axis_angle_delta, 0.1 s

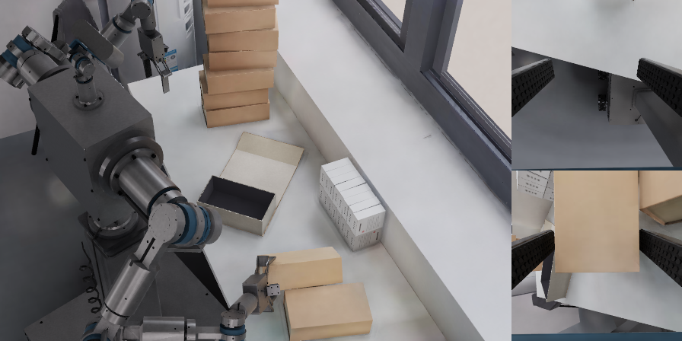R 278 -360 89, 71 41 -58, -32 -54 -78, 91. L 414 403 194, 2 -2 -100, 0 -100 2, 92. Camera -545 -1304 1840, 43 53 -73, 78 -63 0

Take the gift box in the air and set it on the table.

right position: 0.6 0.3 -0.3; rotation: 0.65 -0.36 -0.67 0.6; gripper: 9.3
